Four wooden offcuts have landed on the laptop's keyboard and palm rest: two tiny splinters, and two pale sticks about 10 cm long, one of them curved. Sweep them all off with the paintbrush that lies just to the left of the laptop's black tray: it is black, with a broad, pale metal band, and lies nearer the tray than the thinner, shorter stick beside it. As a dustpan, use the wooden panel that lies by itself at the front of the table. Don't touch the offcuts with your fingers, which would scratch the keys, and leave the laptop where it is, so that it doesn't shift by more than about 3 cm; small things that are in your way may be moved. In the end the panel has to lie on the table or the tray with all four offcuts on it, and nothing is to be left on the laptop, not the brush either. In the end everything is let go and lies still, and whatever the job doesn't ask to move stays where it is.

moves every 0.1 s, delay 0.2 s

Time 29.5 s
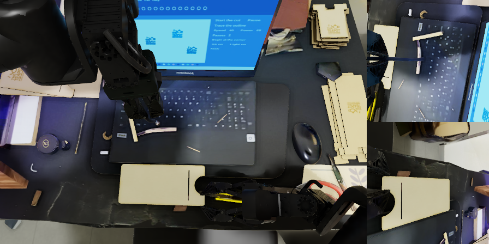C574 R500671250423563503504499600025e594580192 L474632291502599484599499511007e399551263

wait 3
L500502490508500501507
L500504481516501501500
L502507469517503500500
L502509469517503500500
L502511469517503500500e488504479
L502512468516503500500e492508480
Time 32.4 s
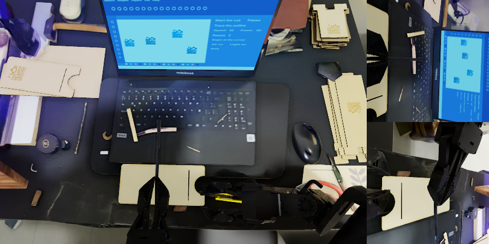C574 R500671250423563503504499600025e594580192 L473665264504536593600499496007e417585207

L499507500504500500500
L499507500504500501500
L499505500503500501500e516503491
L499503500501500500514e508501492
L497502498500499500510
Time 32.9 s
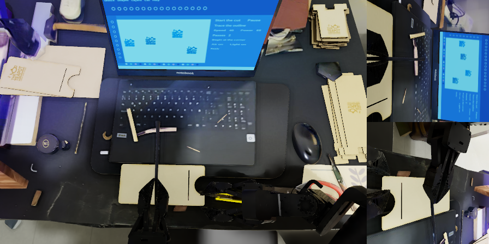C574 R500671250423563503504499600025e594580192 L473668263504529596600499496007e425588203

L499500500500499500507
hold
hold
hold
hold
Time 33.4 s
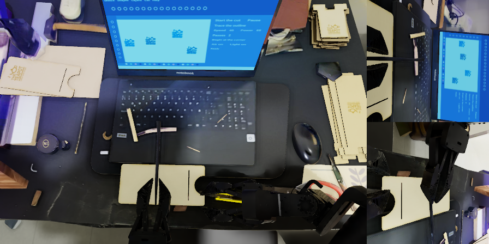C574 R500671250423563503504499600025e594580192 L473668263504528596600499496016e427588202

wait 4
L500501502
L501501505
L501501508
L502501509
L501502506
L501503504
L501502503500500500485
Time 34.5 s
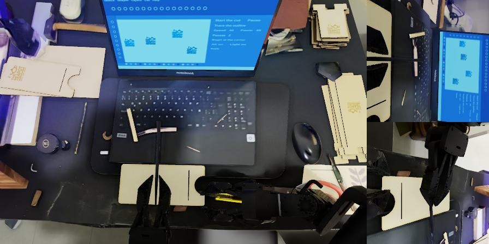C574 R500671250423563503504499600025e594580192 L473669266503529596600500497016e427588203

L501500502500500500485
L500500501500500500491
L500500501500500500493
L500500501500500500493
L500500501500500500493
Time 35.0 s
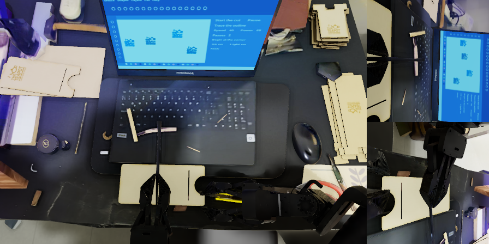C574 R500671250423563503504499600025e594580192 L473670266503529596600500497008e426588203

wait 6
L501488500492500500493
L501475499485499499493
L503466498481498498493e435470505
L506465498480499497493e447471507
L505467503481498496493
L503470506483498497493
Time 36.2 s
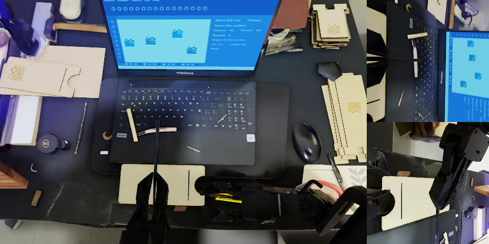C574 R500671250423563503504499600025e594580192 L473663266501548588600500498008e409581206

L504472510484499498493
L503473512483499498493
L503473516484498498493e487488515
L503473517484498498493e492492515
L501476518484498498493
